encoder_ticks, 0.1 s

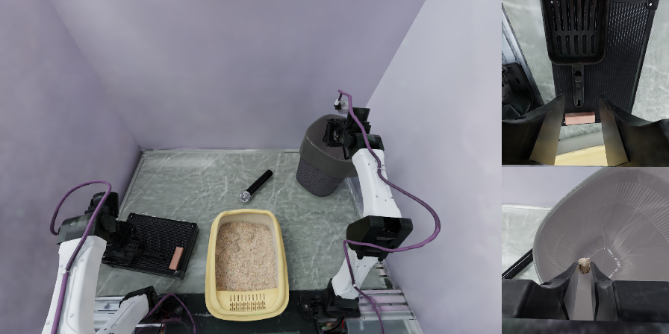R joints -5 112 122 -42 -7 -6, 535 -338 318, 86 5 -51, 7 -100 1, 17. L joints 16 61 63 -77 -19 -64, 173 379 186, 16 38 -91, 98 -17 10, 45. Camera -50 -2 858, 63 -4 -78, -3 -100 3
1988,3320,3438,1571,1964,1985,17,2225,2742,2770,1174,1832,1325,45

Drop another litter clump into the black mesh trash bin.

1970,3388,3542,1620,2031,2027,0,2225,2742,2770,1174,1832,1325,45
